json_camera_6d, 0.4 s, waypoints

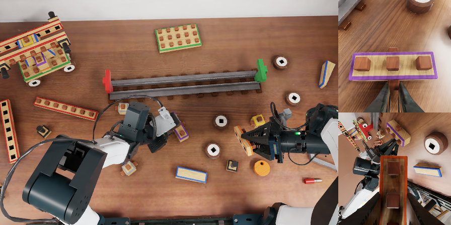R 212 76 757, -88 2 47, 31 78 54, 31. L -1 59 910, 63 -6 77, 49 81 -33, 13. Camera 898, -1 -35 -94
{"right": {"position": [0.212, 0.076, 0.757], "rotation": [0.362, -0.620, 0.696, 0.308, 0.784, 0.539], "gripper": 0.031}, "left": {"position": [-0.001, 0.059, 0.910], "rotation": [0.602, -0.586, -0.542, 0.487, 0.808, -0.332], "gripper": 0.013}}

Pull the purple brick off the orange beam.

{"right": {"position": [0.212, 0.076, 0.757], "rotation": [0.362, -0.620, 0.696, 0.308, 0.784, 0.539], "gripper": 0.000}, "left": {"position": [-0.005, 0.056, 0.913], "rotation": [0.612, -0.587, -0.531, 0.507, 0.806, -0.306], "gripper": 0.000}}
